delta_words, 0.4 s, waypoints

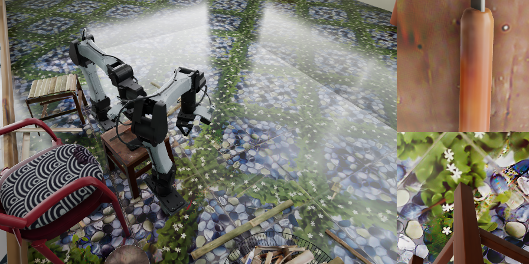R -39 730 768, -1 100 0, -24 0 -97, 94. L -294 769 843, 2 100 -1, -69 3 73, 44. Camera 1072, 0 71 71, 100 0 0

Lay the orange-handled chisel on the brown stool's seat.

R right 0 tipaway 0 open 1 L right 3 up 26 away 56 tipaway 1 ccw 11 tipleft 1 open 17
